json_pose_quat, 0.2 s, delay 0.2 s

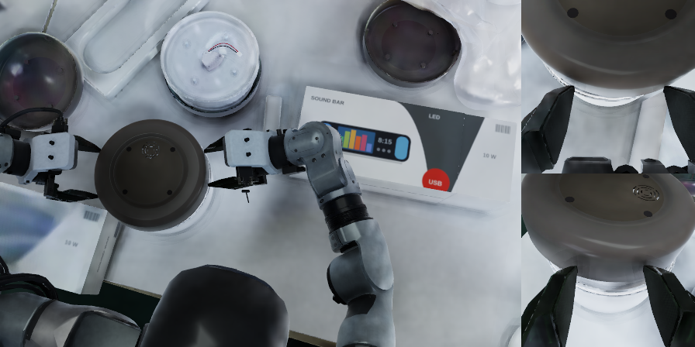R 267 114 141, -35 82 -45, 92 40 2, 46. L 204 289 133, 18 -69 -70, -96 -29 5, 67. Camera 105 -11 978, 20 6 -98, 30 -96 0
{"right": {"position": [0.267, 0.114, 0.141], "rotation": [0.433, -0.463, -0.716, -0.292], "gripper": 0.046}, "left": {"position": [0.204, 0.289, 0.133], "rotation": [0.248, 0.747, -0.541, 0.297], "gripper": 0.067}}

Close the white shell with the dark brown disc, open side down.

{"right": {"position": [0.263, 0.123, 0.138], "rotation": [0.439, -0.426, -0.720, -0.328]}, "left": {"position": [0.216, 0.286, 0.145], "rotation": [0.198, 0.734, -0.565, 0.321], "gripper": 0.066}}
